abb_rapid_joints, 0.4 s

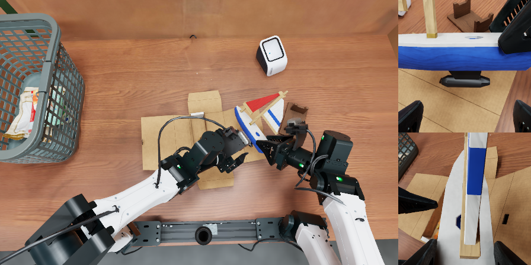R joints -13 53 25 -22 -52 -6, 249 -169 146, 58 68 -45, 43 -73 -53, 44. L joints -49 87 40 15 7 5, 245 -90 131, 43 -74 -52, -86 -50 0, 69. Camera 60 30 793, 33 -1 -95, -3 -100 0
T_ROB_R: MoveAbsJ [-12.8,53.2,24.8,-21.8,-51.5,-5.7], vmax, fine, tool0;
T_ROB_R: g_MoveTo 44.3;
T_ROB_L: MoveAbsJ [-49.2,86.5,39.5,14.6,6.8,5.2], vmax, fine, tool0;
T_ROB_L: g_MoveTo 69.0;

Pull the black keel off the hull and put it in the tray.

T_ROB_R: MoveAbsJ [-12.8,53.2,24.8,-21.8,-51.4,-5.7], vmax, fine, tool0;
T_ROB_R: g_MoveTo 0.0;
T_ROB_L: MoveAbsJ [-49.9,92.8,42.0,18.3,5.6,4.6], vmax, fine, tool0;
T_ROB_L: g_MoveTo 70.2;
